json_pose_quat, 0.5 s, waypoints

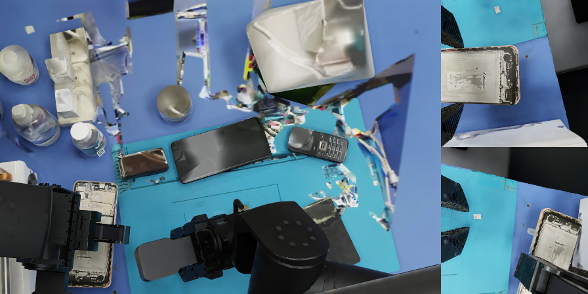R 178 101 43, -4 41 -91, 100 10 0, 23. L 238 234 64, 0 0 -100, 24 97 0, 75. Camera 162 34 993, 19 -3 -98, -18 -98 0
{"right": {"position": [0.178, 0.101, 0.043], "rotation": [0.155, -0.656, -0.725, -0.143], "gripper": 0.023}, "left": {"position": [0.238, 0.234, 0.064], "rotation": [0.000, 0.121, 0.993, 0.000], "gripper": 0.075}}

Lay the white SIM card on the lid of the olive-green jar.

{"right": {"position": [0.172, 0.109, 0.033], "rotation": [0.160, -0.649, -0.729, -0.146], "gripper": 0.022}, "left": {"position": [0.238, 0.233, 0.064], "rotation": [0.000, 0.121, 0.993, -0.001], "gripper": 0.063}}
